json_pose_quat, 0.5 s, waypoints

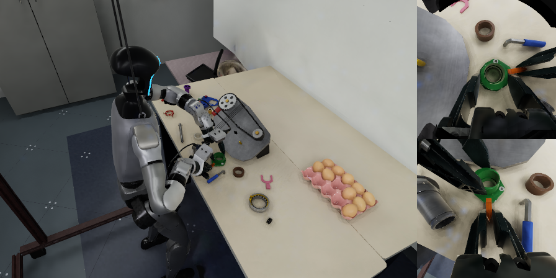R 227 -92 10, 72 33 -62, 41 -91 -1, 9. L 278 -60 24, 16 -61 -77, -97 -24 -1, 47. Camera -68 -805 863, 28 68 -67, 93 -38 0
{"right": {"position": [0.227, -0.092, 0.010], "rotation": [0.095, -0.880, -0.186, -0.426], "gripper": 0.009}, "left": {"position": [0.278, -0.060, 0.024], "rotation": [0.203, 0.740, -0.582, 0.270], "gripper": 0.047}}

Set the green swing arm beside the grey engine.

{"right": {"position": [0.232, -0.089, 0.009], "rotation": [0.093, -0.880, -0.178, -0.431], "gripper": 0.000}, "left": {"position": [0.274, -0.062, 0.023], "rotation": [0.209, 0.737, -0.585, 0.265], "gripper": 0.004}}
